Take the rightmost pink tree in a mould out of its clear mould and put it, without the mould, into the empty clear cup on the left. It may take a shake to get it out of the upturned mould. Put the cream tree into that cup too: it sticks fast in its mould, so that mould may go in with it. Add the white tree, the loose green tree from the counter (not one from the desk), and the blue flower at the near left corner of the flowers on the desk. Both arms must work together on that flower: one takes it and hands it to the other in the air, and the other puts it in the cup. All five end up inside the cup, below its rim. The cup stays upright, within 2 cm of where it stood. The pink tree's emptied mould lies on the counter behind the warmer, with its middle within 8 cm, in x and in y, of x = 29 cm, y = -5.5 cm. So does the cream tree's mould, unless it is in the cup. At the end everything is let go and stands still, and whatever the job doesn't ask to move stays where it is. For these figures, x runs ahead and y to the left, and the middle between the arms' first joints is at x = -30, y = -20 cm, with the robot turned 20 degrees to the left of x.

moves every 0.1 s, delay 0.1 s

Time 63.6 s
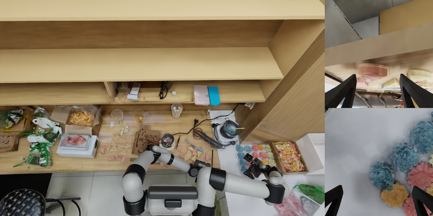C557 R644820341476594523570501571089e613708287 L570834352516585550405500530056e484745337

hold
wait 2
L500499501508499498500
L500498501516498496500
L499501497517498496500
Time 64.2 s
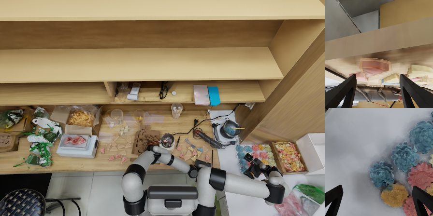C557 R644820341476594523570501571089e613708287 L571833353518580557404501529056e485746337

L502500500517498496500
L502499503517497496500
L502499500517497496500e502527486
L503499500517497496500e500530484
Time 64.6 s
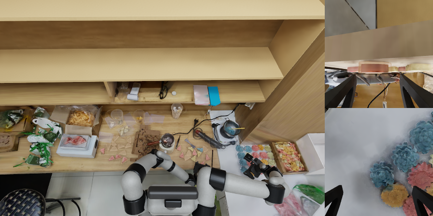C557 R644820341476594523570501571089e613708287 L572832354520561576403499526056e489752333

L500502498516497496500
L497504500516497497500
L500501500517497496500
L504500499510498497500e499522484
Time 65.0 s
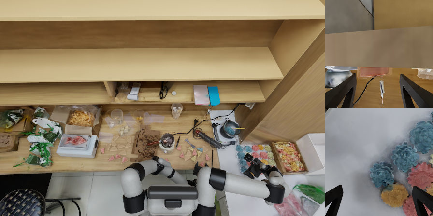C557 R644820341476594523570501571089e613708287 L571832354519539590402499521056e490762327

L502504497e493516491
L498508499
L496511498
L498509499
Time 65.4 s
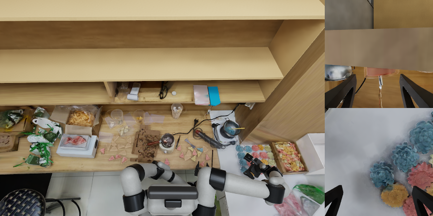C557 R644820341476594523570501571089e613708287 L573832354518534592402501519056e490768322

L498507500e492510495
L499506499500502501495e491510495
L496508498499501501495
L497507496499501502495
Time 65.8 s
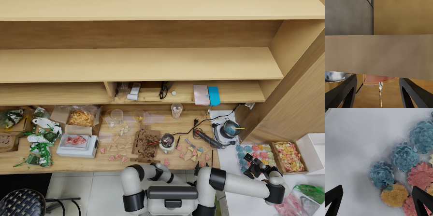C557 R644820341476594523570501571089e613708287 L573834355518533593402501519053e488770321

L499503498500501501495
L500502498500501501495
L500502499500501501495
L499502499500501501495
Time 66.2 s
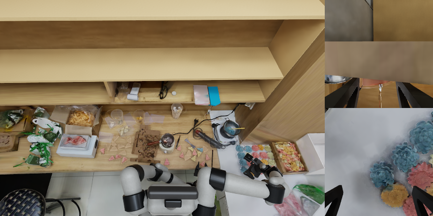C557 R644820341476594523570501571089e613708287 L572834355518533592402501519045e488771321

L499502499500501501495
L499492499500500501495
L500483499500500501495
L500473501498504501495
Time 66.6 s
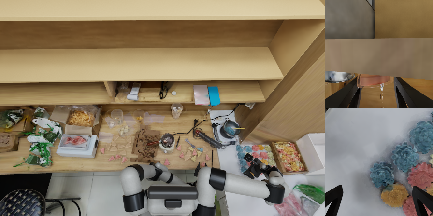C557 R644820341476594523570501571089e613708287 L573833353519534592402500521041e487769322

L498469502496508502508
L497469504496512504500
L496473504495514505500e474468525
L496473504494515505500e473467522
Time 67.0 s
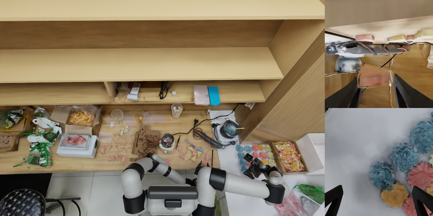C557 R644820341476594523570501571089e613708287 L574821352531541586406499534040e481759331

L495474503493514505500
L495474502494515505500
L497472502494515504500
L497473502494515504500
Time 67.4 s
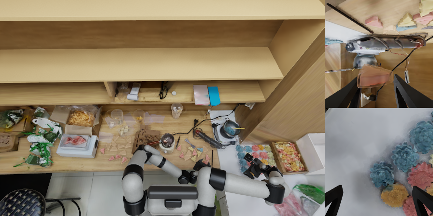C557 R644820341476594523570501571089e613708287 L573810350546552572416499554040e472745339

L497473503494514504500
L496484503497508503500
L497494504
L497502500
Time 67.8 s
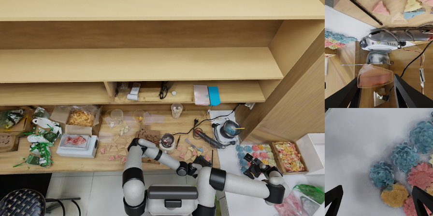C557 R644820341476594523570501571089e613708287 L573801351555557561426500567040e467733341

L498502500
hold
L498501500
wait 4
L500500503499498499500e499501500
L500499510494495497500e495503500
L499497523489491492500e489506499
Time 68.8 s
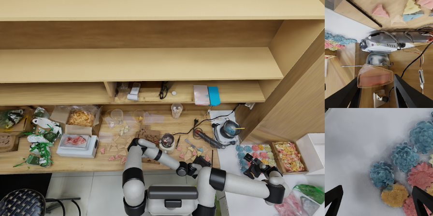C557 R644820341476594523570501571089e613708287 L573802351554559560425501566041e466733341

L497494537484486486500e483509498
L490495550481481482500e478512497
L482494563479477478500e474514495
L471492575480473474500e470516493
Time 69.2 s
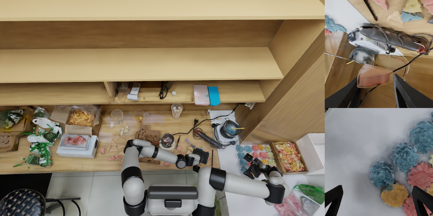C557 R644820341476594523570501571089e613708287 L571799365555562556417531546041e459736341

L454492587482469472500e467517491
L433495594484465470500e465517488
L410497599488461470500e464516486
L386502597493458471500e464515483
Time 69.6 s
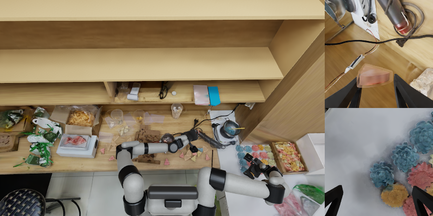C557 R644820341476594523570501571089e613708287 L552793400554553565430572499041e447742337

L365505589498456474500e464514481
L348510573501455479500e466512479
L404510537501473489500e480507487
L401510524502473492500e481506486
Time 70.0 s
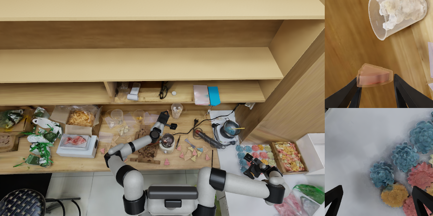C557 R644820341476594523570501571089e613708287 L500792433525540588470590468041e434746330

L379505520505466489500e479507484
L399502516505474495500e482503487
L394507504504475499500e482501486
L395505494506472495500e484505485
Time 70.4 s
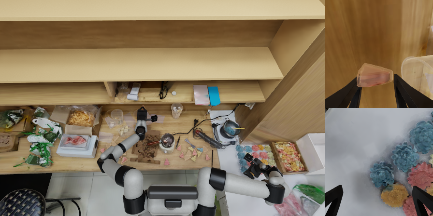C557 R644820341476594523570501571089e613708287 L461793440495534594493594466041e426747325

L375500488507467498500e481502483
L387502481504472502500e483499485
L425503481503481502500e488500489
L459502487502489501500e494501494
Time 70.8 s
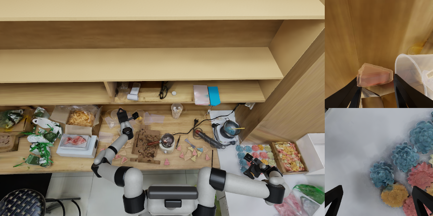C557 R644820341476594523570501571089e613708287 L419792436462527588507596474041e420748320

L482501494501495501500e498501497
L492501498
L495501498
L495501498
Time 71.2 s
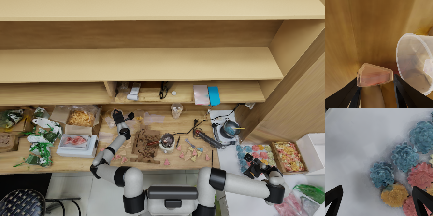C557 R644820341476594523570501571089e613708287 L413793434457526586509597476041e419748319

L496500499
L496500499
L496500499
L497501499
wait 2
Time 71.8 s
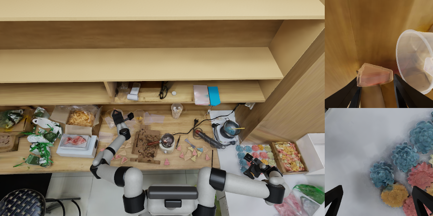C557 R644820341476594523570501571089e613708287 L412793434456525586509597476041e419748319

hold
hold
L500500501504501493500
L501500501509503487500
L504503501511505483500
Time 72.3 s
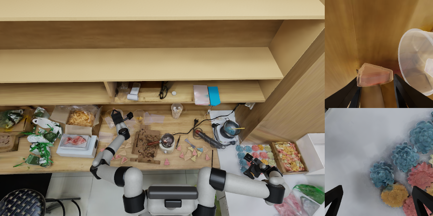C557 R644820341476594523570501571089e613708287 L411792434457523587514597481041e418750317

L505506499510505483500e497527481
L504505499510505483500e500531481
L507508499510506484500
L509511498509505483500
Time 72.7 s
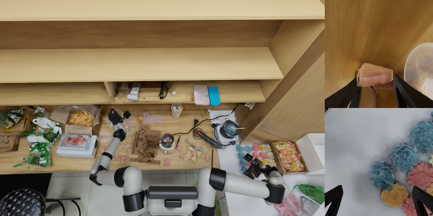C557 R644820341476594523570501571089e613708287 L410790435467516593535594496041e417758311

L509506500511505482500
L504501502512504483500e512530488
L503503501511504483500e517532489
L509510499510506483500
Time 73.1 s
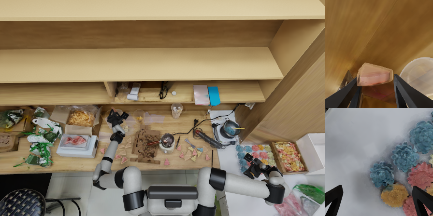C557 R644820341476594523570501571089e613708287 L410790435474507596555583509041e420766308

L513509500510506483500
L504504501510504483500
L503499502512505483500e525524498
L505499502512505483500e530526499
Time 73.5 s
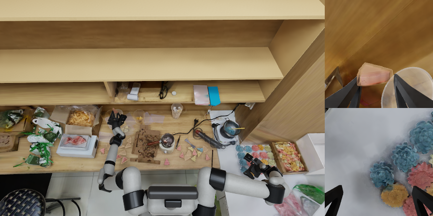C557 R644820341476594523570501571089e613708287 L411792435481497598573566516041e426774306

L509507500510505482500
L512508500510506482500
L505500501512505483500
L503496502512504484500e526509512
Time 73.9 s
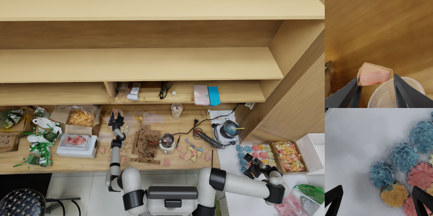C557 R644820341476594523570501571089e613708287 L412794434485485598588544520041e435781307

L505494504512505484500e528507515
L509495504513505483500
L509499503512505483500
L505494503513504484500
